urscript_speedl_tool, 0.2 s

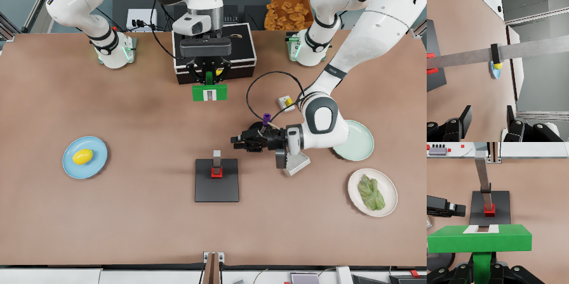R -19 571 375, 2 87 -50, -100 1 -2, 21. L 68 721 245, -96 28 1, -27 -95 16, 50. Camera 943, -1 94 33, 100 1 0

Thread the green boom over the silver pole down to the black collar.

speedl(in_tool([0.000, 0.002, 0.000, 0.00, 0.00, 0.00]), a=5) # right
rq_move(255) # right
speedl(in_tool([-0.045, 0.029, -0.015, -0.08, -0.02, -0.73]), a=5) # left
rq_move(111) # left
